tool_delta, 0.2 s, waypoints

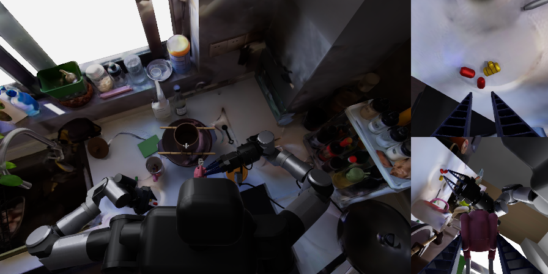R 16 1049 222, -89 16 -44, 10 -86 -51, 49. L -222 1231 113, 34 94 -6, 18 0 98, 30. Camera 1263, 1 94 34, 100 -2 0

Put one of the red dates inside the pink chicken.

R500500500500500500473 L505500513500500500499
